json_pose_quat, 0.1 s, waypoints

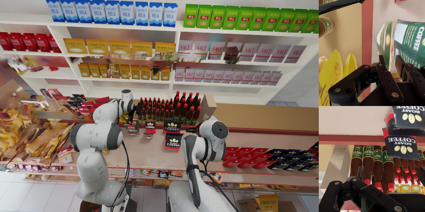R 347 -294 418, 49 0 -87, 0 100 -1, 88. L 572 207 167, -10 -1 -99, -99 0 10, 24. Camera -86 -43 1155, 65 0 -76, 3 -100 3
{"right": {"position": [0.347, -0.294, 0.418], "rotation": [0.252, -0.002, 0.968, -0.002], "gripper": 0.088}, "left": {"position": [0.572, 0.207, 0.167], "rotation": [0.038, 0.706, -0.706, -0.034], "gripper": 0.024}}

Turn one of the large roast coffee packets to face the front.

{"right": {"position": [0.362, -0.278, 0.396], "rotation": [0.215, 0.119, 0.969, 0.023], "gripper": 0.045}, "left": {"position": [0.576, 0.207, 0.194], "rotation": [0.034, 0.701, -0.711, -0.036]}}
